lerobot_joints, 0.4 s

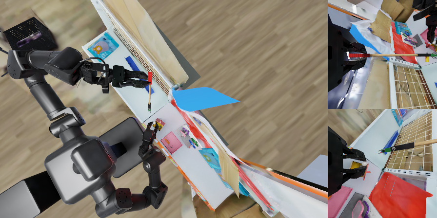R joints -22 -35 34 -138 -91 68 -57, 366 -1 148, 56 46 -69, 63 -78 -1, 21. L joints 5 105 43 -123 -33 -35 -27, 475 164 549, 77 -51 -39, 43 86 -26, 16. Camera 418 -52 1194, 6 10 -99, 84 -55 0
{"right_j1.pos": -22.0, "right_j2.pos": -34.6, "right_j3.pos": 34.1, "right_j4.pos": -138.1, "right_j5.pos": -91.0, "right_j6.pos": 67.8, "right_j7.pos": -57.0, "right_grip.pos": 22, "left_j1.pos": 4.8, "left_j2.pos": 105.5, "left_j3.pos": 43.2, "left_j4.pos": -122.7, "left_j5.pos": -32.7, "left_j6.pos": -34.5, "left_j7.pos": -26.8, "left_grip.pos": 16}

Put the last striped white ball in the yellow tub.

{"right_j1.pos": -19.4, "right_j2.pos": -36.0, "right_j3.pos": 34.6, "right_j4.pos": -138.1, "right_j5.pos": -90.3, "right_j6.pos": 67.6, "right_j7.pos": -57.4, "right_grip.pos": 0, "left_j1.pos": 5.2, "left_j2.pos": 104.0, "left_j3.pos": 41.7, "left_j4.pos": -123.0, "left_j5.pos": -30.6, "left_j6.pos": -33.8, "left_j7.pos": -30.6, "left_grip.pos": 0}
